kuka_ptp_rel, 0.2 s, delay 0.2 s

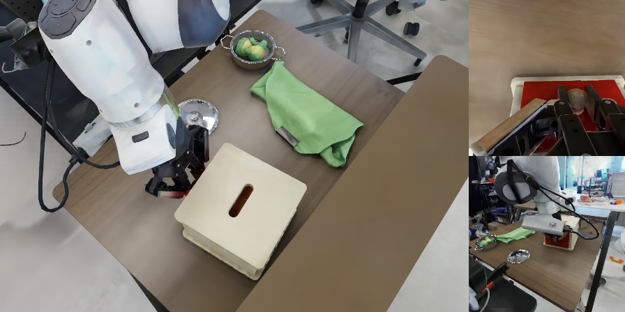R joints -30 34 13 -125 31 175 -63, 582 -190 55, 33 7 -94, -20 98 0, 24. Camera 785 -318 629, -30 33 -89, 73 68 0

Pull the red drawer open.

PTP_REL {A1 -7.56, A2 -1.65, A3 5.60, A4 -5.44, A5 2.42, A6 3.03, A7 -5.50}
GRIP(0.0)
